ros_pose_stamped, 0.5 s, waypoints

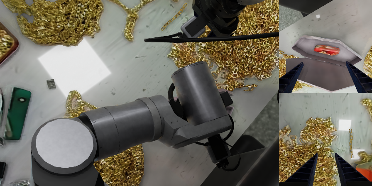R 313 -218 71, 8 18 -98, 99 -15 5, 44. L 184 -24 81, -7 -9 -99, 40 91 -11, 103. Camera 187 169 973, 15 -17 -97, -75 -66 0
right_pose: {position: {x: 0.3132, y: -0.2175, z: 0.0707}, orientation: {x: -0.754, y: -0.649, z: -0.089, w: 0.042}}
right_gripper: {position: 0.0437}
left_pose: {position: {x: 0.1842, y: -0.0240, z: 0.0811}, orientation: {x: -0.205, y: -0.977, z: 0.050, w: 0.024}}
left_gripper: {position: 0.1034}

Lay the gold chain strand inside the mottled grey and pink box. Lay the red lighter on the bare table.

right_pose: {position: {x: 0.4049, y: -0.2189, z: 0.0565}, orientation: {x: -0.713, y: -0.701, z: 0.001, w: 0.002}}
right_gripper: {position: 0.0428}
left_pose: {position: {x: 0.1826, y: -0.0236, z: 0.0684}, orientation: {x: -0.291, y: -0.957, z: 0.002, w: 0.000}}
left_gripper: {position: 0.1031}
